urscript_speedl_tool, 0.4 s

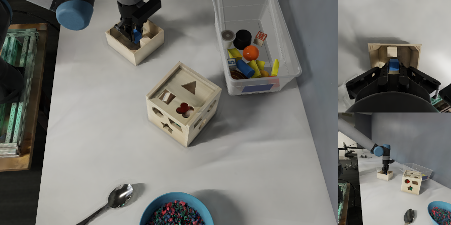R -113 793 684, 0 100 0, -67 0 -74, 26. Camera 841, -1 89 45, 100 1 0

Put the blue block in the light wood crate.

speedl(in_tool([-0.001, 0.001, -0.002, 0.00, 0.00, 0.00]), a=5)
rq_move(254)
